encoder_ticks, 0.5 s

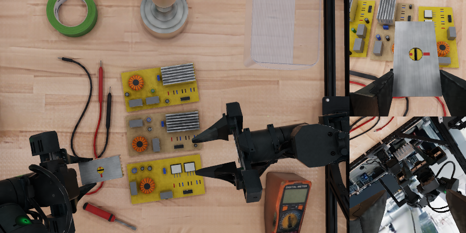R joints 8 75 23 44 -2 -145, -59 -76 200, -18 97 -15, -81 -5 59, 62. L joints -29 77 52 -33 -24 -35, -99 140 153, 12 -62 -78, -98 -18 -1, 44. Camera -4 -11 704, 3 -4 -100, 1 -100 4
2138,2906,2313,2544,2022,397,62,1714,2929,2643,1674,1776,1655,44

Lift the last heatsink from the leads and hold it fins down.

2142,2906,2313,2542,2032,227,63,1725,2945,2679,1660,1776,1655,0
